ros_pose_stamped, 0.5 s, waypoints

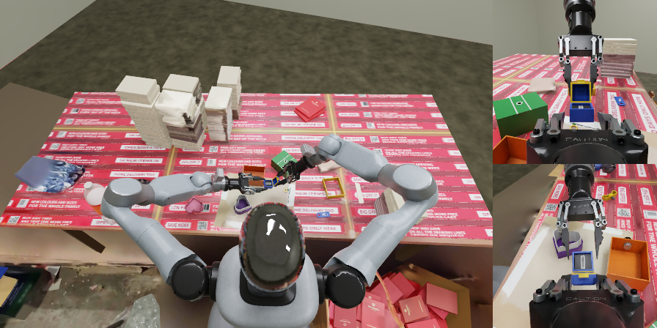R 479 -65 129, -11 68 -72, 99 15 -1, 36. L 470 -10 114, 16 -95 -28, -99 -17 0, 52. Camera -154 36 1192, 56 3 -83, 3 -100 -2
right_pose: {position: {x: 0.4788, y: -0.0653, z: 0.1294}, orientation: {x: -0.608, y: -0.701, z: -0.238, w: 0.286}}
right_gripper: {position: 0.0358}
left_pose: {position: {x: 0.4696, y: -0.0101, z: 0.1138}, orientation: {x: 0.611, y: -0.516, z: 0.459, w: 0.386}}
left_gripper: {position: 0.0517}

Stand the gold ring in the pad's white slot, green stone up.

right_pose: {position: {x: 0.4788, y: -0.0654, z: 0.1295}, orientation: {x: -0.608, y: -0.701, z: -0.238, w: 0.286}}
right_gripper: {position: 0.0000}
left_pose: {position: {x: 0.4711, y: -0.0218, z: 0.1092}, orientation: {x: 0.611, y: -0.515, z: 0.459, w: 0.387}}
left_gripper: {position: 0.0516}
